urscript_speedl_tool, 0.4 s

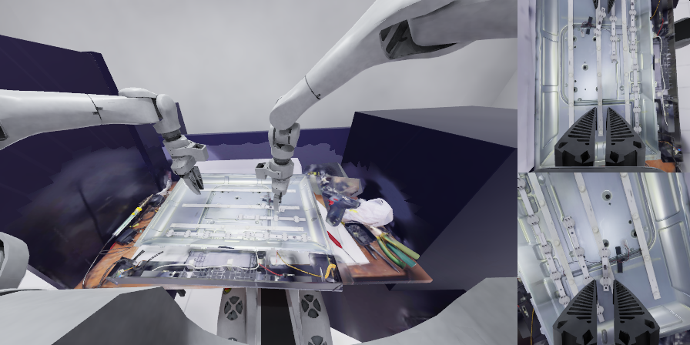R 66 449 488, -1 99 17, 36 -15 92, 38. L -277 368 512, 9 99 9, -9 10 -99, 24. Base. Camera 565, -2 50 87, 100 5 0

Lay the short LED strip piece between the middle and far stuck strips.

speedl(in_tool([-0.009, 0.001, 0.001, 0.00, 0.00, 0.00]), a=5) # right
rq_move(172) # right
speedl(in_tool([0.000, 0.000, 0.000, 0.00, 0.00, 0.00]), a=5) # left
rq_move(206) # left
set_base([0.000, 0.000, 0.000])
